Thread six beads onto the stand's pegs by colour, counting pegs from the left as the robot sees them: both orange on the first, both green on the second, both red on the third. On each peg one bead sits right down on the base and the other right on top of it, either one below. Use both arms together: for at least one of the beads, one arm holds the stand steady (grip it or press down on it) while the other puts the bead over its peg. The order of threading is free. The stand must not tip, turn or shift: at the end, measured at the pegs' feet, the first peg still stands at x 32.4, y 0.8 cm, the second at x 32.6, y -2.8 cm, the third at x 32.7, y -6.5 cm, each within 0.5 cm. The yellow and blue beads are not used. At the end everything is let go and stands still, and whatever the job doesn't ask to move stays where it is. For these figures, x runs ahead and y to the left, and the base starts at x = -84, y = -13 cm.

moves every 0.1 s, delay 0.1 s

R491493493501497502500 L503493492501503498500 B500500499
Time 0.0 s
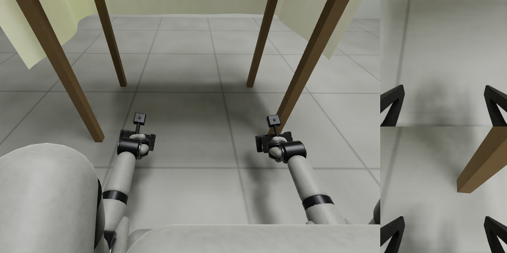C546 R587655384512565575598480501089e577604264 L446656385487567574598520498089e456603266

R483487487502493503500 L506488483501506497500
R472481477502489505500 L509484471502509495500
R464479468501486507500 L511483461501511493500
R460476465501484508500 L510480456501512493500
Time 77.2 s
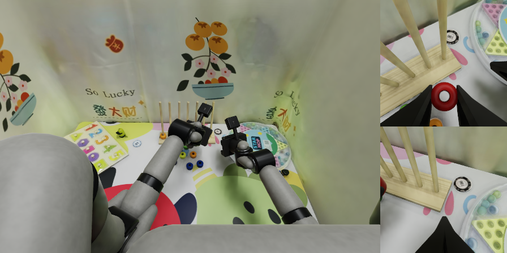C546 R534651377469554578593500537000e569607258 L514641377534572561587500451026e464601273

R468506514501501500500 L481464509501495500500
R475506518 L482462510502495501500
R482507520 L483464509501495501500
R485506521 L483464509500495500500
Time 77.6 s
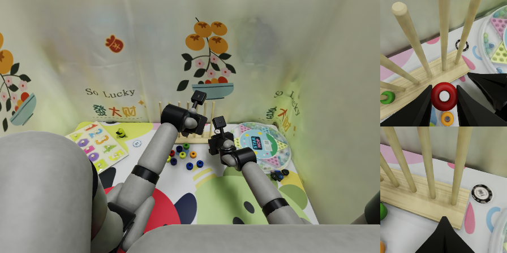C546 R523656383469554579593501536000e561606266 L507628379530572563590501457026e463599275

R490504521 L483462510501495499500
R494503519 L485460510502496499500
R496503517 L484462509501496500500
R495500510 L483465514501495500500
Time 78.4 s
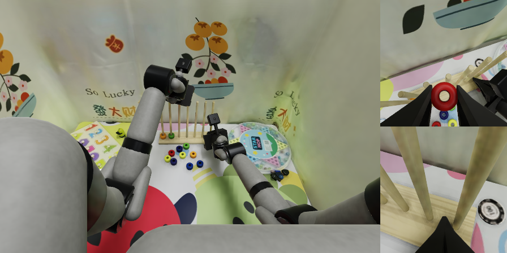C546 R521659391470553580594500535000e556601275 L495606388522572566594502466026e463592284

R497504501 L490501517
R497503501 L491499511
R497503501 L491502506
R497503501 L491506502e490497498
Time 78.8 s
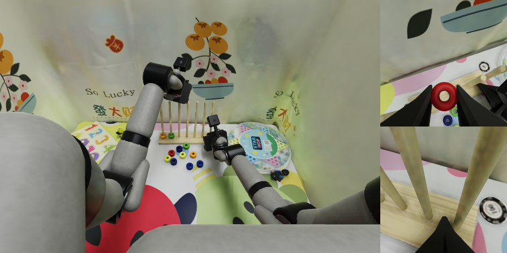C546 R521662391471553579594500535000e555601276 L493608392523572566594502466026e462590286

R498503499 L494502502e491497499
R499503498 L495499502
R499503497 L498494503
R499506496 L498494503
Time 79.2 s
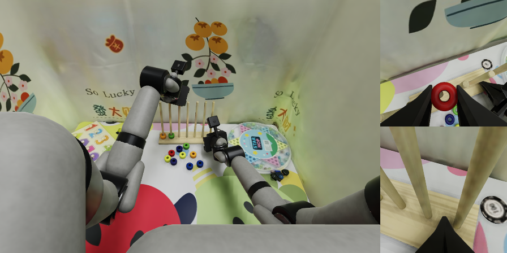C546 R521663391470553580594500535000e555601276 L492610392523572565594501466026e460589286

R500507495 L498495503
R500507495 L499496502
R500506495 L499495502
R499506495 L498495502
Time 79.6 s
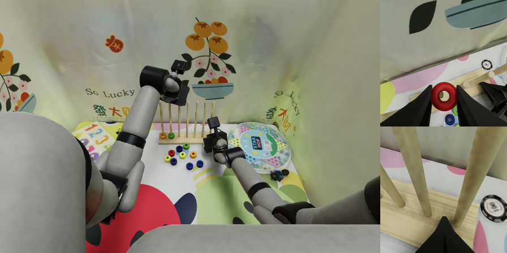C546 R521663391470551580594500535000e555601276 L492610392523572565594501466026e460589286

R499506496 L498496502
R499506496 L498496502
R499506495 L499496502
R499506495 L499496502
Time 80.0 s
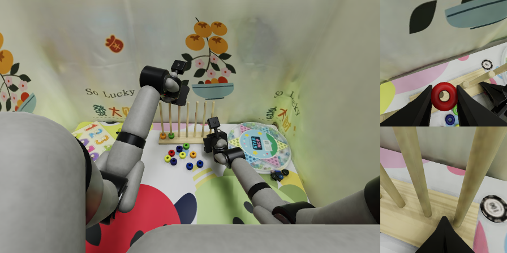C546 R521663391470551581594500535000e555601276 L492610392523572565594501466026e460589286

R499506495 L498496502
R499506495 L499496502
R499506495 L499496502
R499506495 L498496502
R499505496 L499495502
R499505496 L499496502
R500505496 L499496502
R500505496 L497497503
R499505496 L496498504
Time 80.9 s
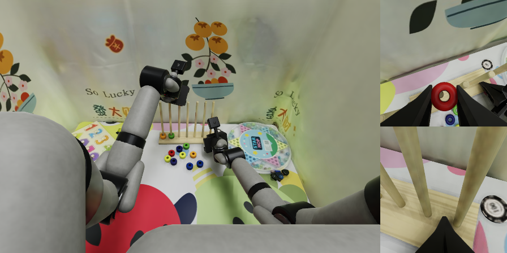C546 R521663391470551581594499535000e555601276 L492610392523572566594501466026e460589286

R499505496 L497498503
R500505496 L498497502
R499505496 L499496502
R499505496 L499496502
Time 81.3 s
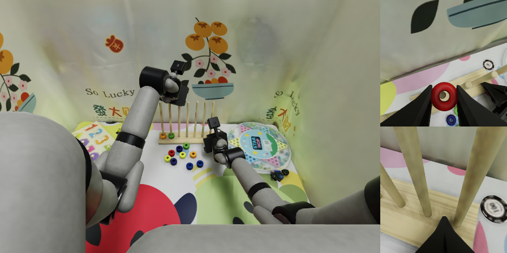C546 R521663391470551581594499535000e555601276 L491611393523572566594501466026e460589286

R500505496 L499496502
R500505495 L499496502
R499505495 L499497501
R499505496 L499498501
R499504496 L499498501
R499505496
R498505496 L499498501
R499505496
R500505496
R499505496
R499505496
R500505496
R499505496
R499505496
R500502498 L500501499
R500499501 L500503499
L500503499
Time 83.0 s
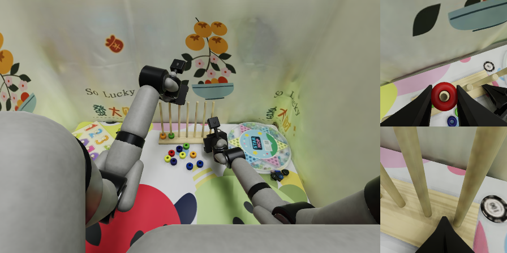C546 R521663391470552580593499536000e555601276 L491610393523571567594501466026e460589286

L500505498
L500507497
L500510497
L500512497
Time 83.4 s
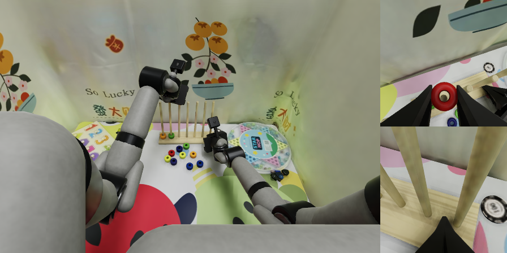C546 R521663391470552580593500536000e555601277 L491611394523570567594501466026e460589286

L500512497
L500509497
L501506497
L501505497
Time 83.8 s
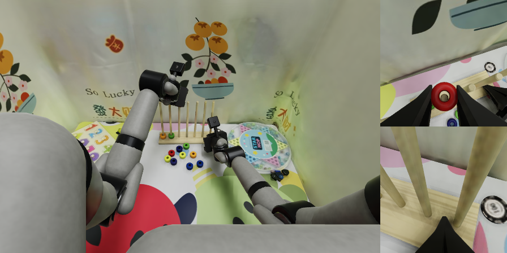C546 R521663391470552580593500536000e555600277 L491612394523570567594501467026e460590285

L501505497
L501505497
L501505497
L500504498
hold
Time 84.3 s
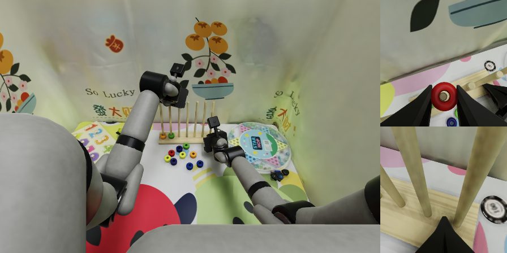C546 R521663391470552580593500536000e555600277 L491614393523571566594501467026e460590285

hold
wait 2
R500499499 L500503499500500500509
R500499497 L500507499
R500499498 L499512499502498499500
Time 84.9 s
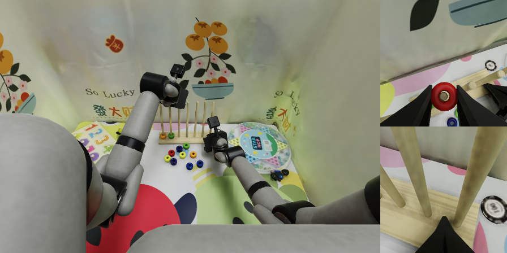C546 R521663391470553579593500536000e555600277 L491615393523571567594501467026e460591284

R500498499 L499514500504497498500
L499516499506495498500
L499513499507494498500
L500513498507494497500
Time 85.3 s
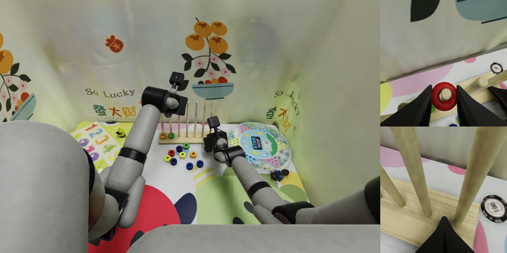C546 R521663391470553579593500536000e555601276 L490622393520565573596501472026e461596279

L500511500508495497500
L500512500508494497500
L499512499508494498500
L499515499507494498500
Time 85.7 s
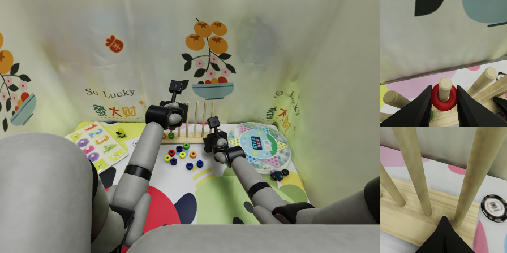C546 R521663391470553579593500536000e555601276 L490626393517554582598501479026e465601273

L498517499506495498500e518510486
L498522498503496499500e518508489
L498526497
L499525498
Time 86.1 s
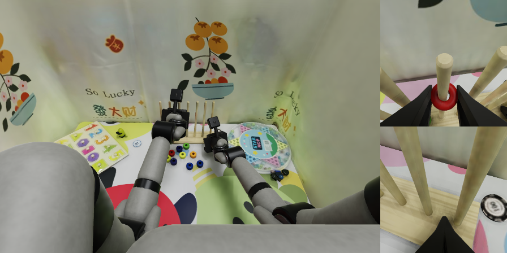C546 R521663391470552580593500536000e555601276 L490634393513549586599502485027e470604269

L498522499
L499521500
L498523499
L498522500e510500500
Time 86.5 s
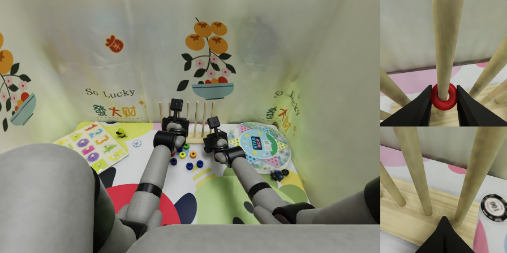C546 R521663391469552580593500536000e555601276 L490644393513549586599501485027e471605268

L498521500e510500501
L499511500
L499510500
L498510501
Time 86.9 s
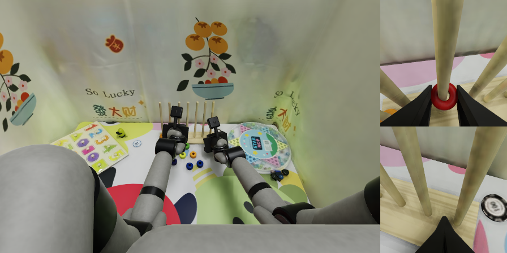C546 R521663391469552580593500536000e555601276 L489651393513549586599501485027e473605269

L498511501
L499504503
L499501504
L498501504
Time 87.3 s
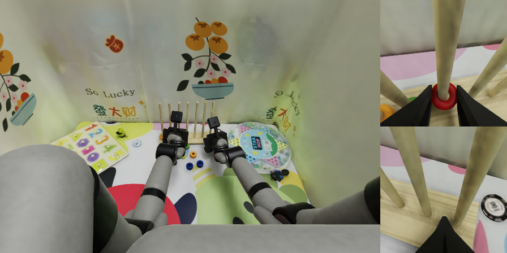C546 R521663391469552580593500536000e555601276 L489656392513550586599501485027e474604269

L498502503
L498501504
L498500504
L498500504
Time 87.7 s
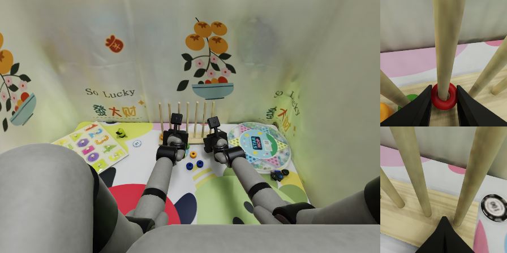C546 R521663391469552579593500536000e555601276 L489659392513550586599501485027e474604270

L498497504
L498495504
L498494504
L499494505
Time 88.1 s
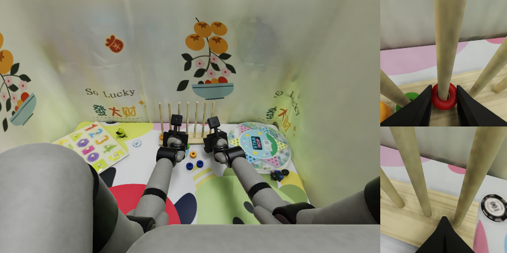C546 R521663391469552579593500536000e555601276 L489660392513550586599501485027e475604270

L499494505
L498493504
L498494504
L498495503
L498494503
L498495503
L498496503
L498496503
L498494504
L498494504
R499495502 L498494504501499500514
R498491505 L498494504501499500509
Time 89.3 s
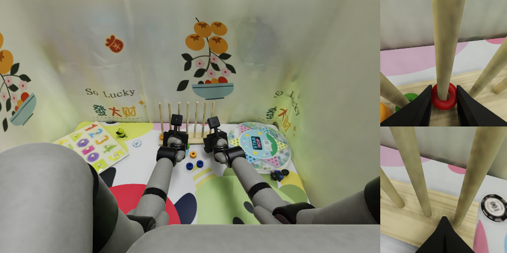C546 R521663391470553579593500536000e555601276 L489660392513550586599501485032e474604269

R498492504 L497487492501501500500
R499494502 L496481479500502500500
R499495502 L500488474496509500500
R498495502 L506501473493515501500
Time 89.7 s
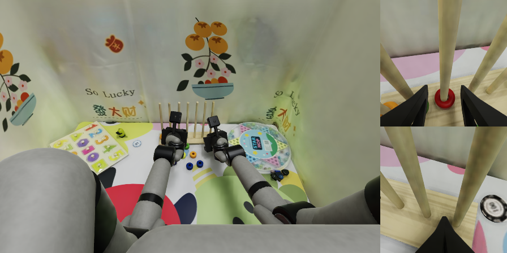C546 R521663391470554579593500536000e555601276 L489653387518549585598501479036e470606264

R499496501 L507501480493518502500
R499496501 L509497487494518502500
R499496501 L509496491495518502500
R498496502 L509492494496518503500
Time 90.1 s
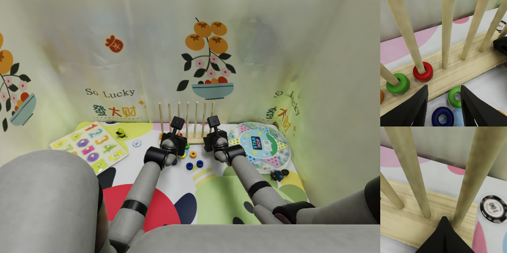C546 R521663391470554579593500536000e555601276 L493656379537558573589501454036e460605261

R498496502 L509493493495518503500
R499495502 L509493493495518504500
R499495502 L508494493496517504500
R499495502 L508494493496518504500
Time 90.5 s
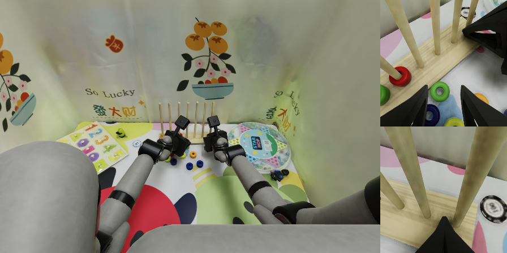C546 R521663391470554579593500536000e555601276 L499654375552564557574500432036e452601265

R499496501 L506496492496518505500
R499496501 L506495493497517506500
R499496501 L508493494498518506500
R499496502 L509494494498518505500
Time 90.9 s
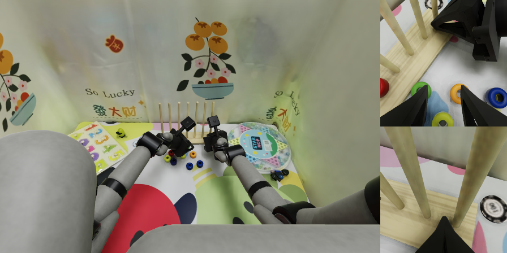C546 R521663391470554579593500536000e555601276 L503655370559571537553499415036e447595271

R498496502 L507496495499518505500
R499496501 L507497495499517505500
R499495502 L504496498499510504500
R499496501 L501498502500504502500
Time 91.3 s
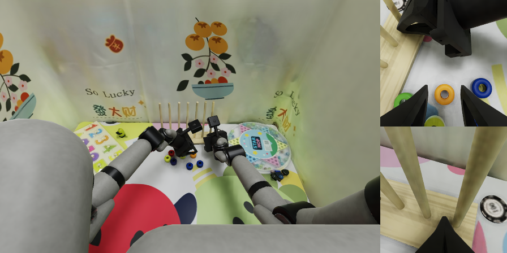C546 R521663391470554579593500536000e555601276 L506656366561576522534500406036e446590276

R499496501 L500501502501502501500
R499496501 L501504500500502500500
R499496502 L504503500500503500500
R498496502 L504504501
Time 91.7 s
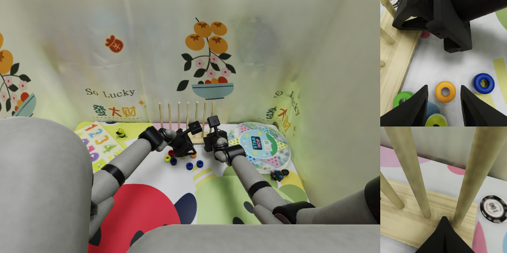C546 R521663391470554579593500536000e555601276 L505659366560577520532500405036e446590277

R499496502 L504502502500502500500
R499495502 L504498503
R499495502 L502495503
R499495502 L502494503
